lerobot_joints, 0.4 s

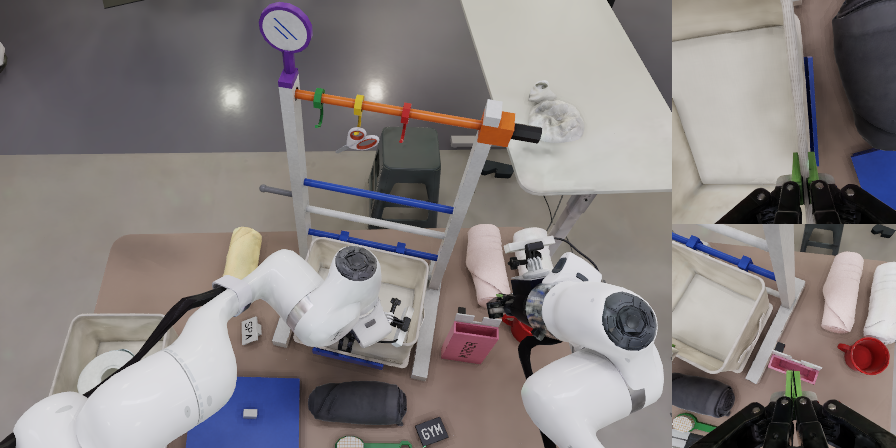R joints 25 -50 -10 -143 -12 123 10, 406 -323 349, 49 13 -86, 22 -97 -2, 0. L joints -40 9 -9 -104 4 116 55, 416 -43 164, 3 -1 -100, -97 26 -3, 6. Camera 3 -10 1233, 55 0 -84, -1 -100 0
{"right_j1.pos": 25.4, "right_j2.pos": -50.0, "right_j3.pos": -10.1, "right_j4.pos": -142.6, "right_j5.pos": -11.7, "right_j6.pos": 123.0, "right_j7.pos": 9.7, "right_grip.pos": 0, "left_j1.pos": -39.5, "left_j2.pos": 9.4, "left_j3.pos": -8.9, "left_j4.pos": -104.5, "left_j5.pos": 4.5, "left_j6.pos": 116.0, "left_j7.pos": 55.3, "left_grip.pos": 7}

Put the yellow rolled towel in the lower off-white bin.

{"right_j1.pos": 25.4, "right_j2.pos": -50.0, "right_j3.pos": -10.1, "right_j4.pos": -142.6, "right_j5.pos": -11.7, "right_j6.pos": 123.0, "right_j7.pos": 9.7, "right_grip.pos": 0, "left_j1.pos": -39.5, "left_j2.pos": 9.3, "left_j3.pos": -8.9, "left_j4.pos": -104.7, "left_j5.pos": 4.4, "left_j6.pos": 116.2, "left_j7.pos": 55.3, "left_grip.pos": 33}
